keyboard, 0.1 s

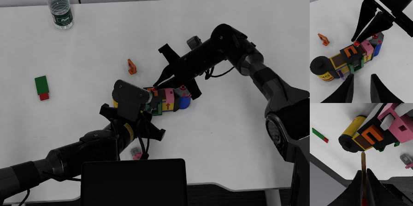R 12 992 547, -67 74 -6, 57 47 -67, 4. L -25 941 451, 32 66 68, 90 2 -43, 18. Camera 1144, 0 89 45, 100 0 0

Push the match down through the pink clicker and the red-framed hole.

R> a1 r2 s7 k2 e3 j2 x4 L> x1
